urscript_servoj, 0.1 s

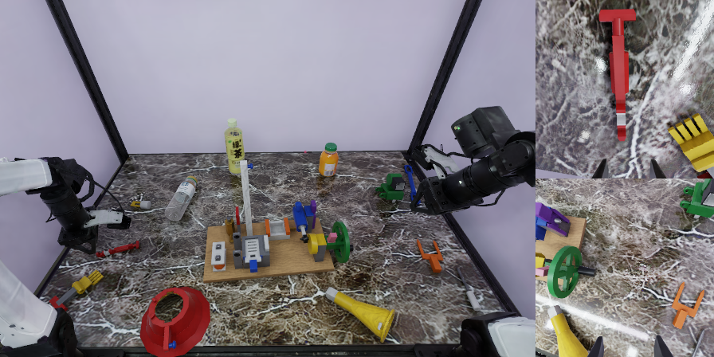R joints 14 62 68 -68 -6 -2, 237 -331 223, 42 21 -88, 27 -96 -10, 36. L joints 13 93 61 -58 0 84, 264 462 54, -2 0 -100, -95 -32 2, 31. Camera -171 -6 653, 76 1 -65, 0 -100 -1
servoj([0.2389, 1.0855, 1.1885, -1.1916, -0.1106, -0.0295]) # right
rq_move(161) # right
servoj([0.2235, 1.6317, 1.0623, -1.0072, -0.0082, 1.4746]) # left
rq_move(173) # left

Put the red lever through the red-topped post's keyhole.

servoj([0.2180, 1.6390, 1.0584, -0.9974, -0.0040, 1.4697]) # left
rq_move(174) # left
